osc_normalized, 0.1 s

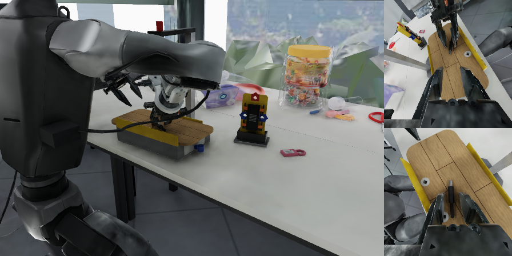R 228 -66 63, 25 58 -77, 91 -41 -1, 27. L 233 34 106, 8 -79 -60, -88 22 -41, 31. Camera -289 -607 359, 71 59 -38, 64 -77 0

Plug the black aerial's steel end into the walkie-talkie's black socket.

[0.004, -0.001, 0.003, -0.004, -0.002, -0.011, 1.00, 0.000, 0.000, 0.000, 0.000, 0.000, 0.000, 0.25]
